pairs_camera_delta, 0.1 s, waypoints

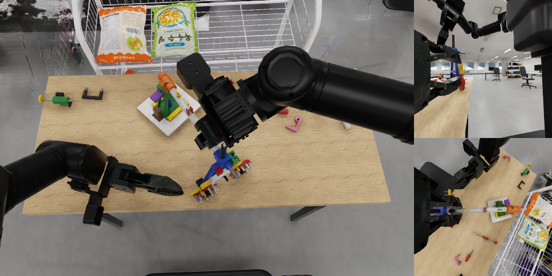R 3 0 718, -15 17 97, 83 -51 21, 15. L -69 129 769, 98 18 -9, 1 38 92, 38. Camera 846, 0 -38 -92

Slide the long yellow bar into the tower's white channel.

R: rotation rx=+0.1 ry=+0.2 rz=-0.4 grip=-15 | L: position x=-8 y=+4 z=+3 rotation rx=-0.8 ry=-0.9 rz=+0.3 grip=+1
